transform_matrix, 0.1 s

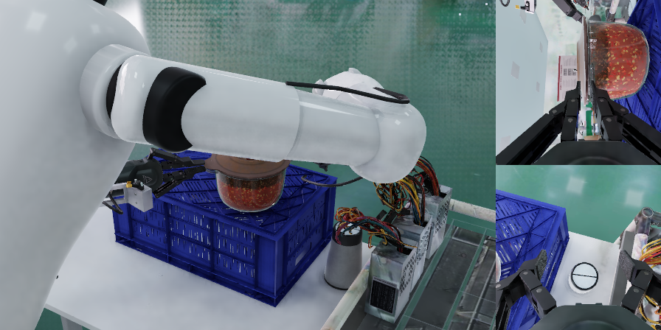R 645 -95 296, 63 30 -72, 44 -90 1, 93. L 424 156 311, 86 -50 -1, -1 0 -100, 12. Camera -416 -697 978, 67 56 -49, 65 -76 0
right matrix: 0.642 0.439 0.629 0.645 0.321 -0.898 0.300 -0.095 0.696 0.009 -0.718 0.296; gripper: 0.093
left matrix: -0.502 -0.009 0.865 0.424 -0.865 0.002 -0.502 0.156 0.003 -1.000 -0.009 0.311; gripper: 0.012

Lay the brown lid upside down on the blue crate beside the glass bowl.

right matrix: 0.627 0.494 0.602 0.646 0.350 -0.869 0.349 -0.105 0.696 -0.008 -0.718 0.345
left matrix: -0.502 -0.007 0.865 0.436 -0.865 0.004 -0.502 0.151 0.000 -1.000 -0.008 0.312
